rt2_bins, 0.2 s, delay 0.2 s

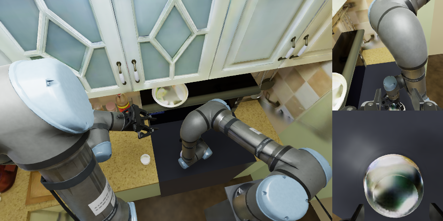R 464 -264 127, 0 0 -100, 59 -81 0, 88. L 403 -4 806, 8 -81 -58, -99 2 -17, 45. Camera -2 26 1561, 52 -11 -85, -20 -98 0

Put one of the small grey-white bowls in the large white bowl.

0 128 128 122 128 128 128 0 128 128 128 128 128 128 124
